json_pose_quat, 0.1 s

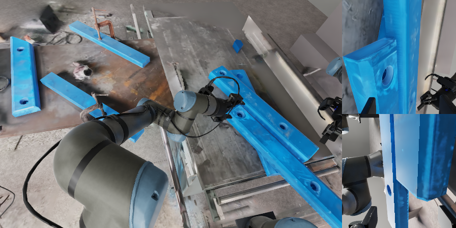R 285 -751 131, -59 68 -44, 19 -41 -89, 79. L 480 -401 150, 9 -89 -45, 20 -43 88, 81. Camera 94 30 799, 52 -18 -84, -19 -98 9
{"right": {"position": [0.285, -0.751, 0.131], "rotation": [0.482, -0.812, -0.248, 0.215], "gripper": 0.079}, "left": {"position": [0.480, -0.401, 0.150], "rotation": [0.524, 0.844, 0.111, -0.016], "gripper": 0.081}}

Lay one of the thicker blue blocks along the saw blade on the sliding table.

{"right": {"position": [0.354, -0.728, 0.121], "rotation": [0.483, -0.812, -0.248, 0.213]}, "left": {"position": [0.540, -0.407, 0.144], "rotation": [0.524, 0.844, 0.107, -0.026]}}
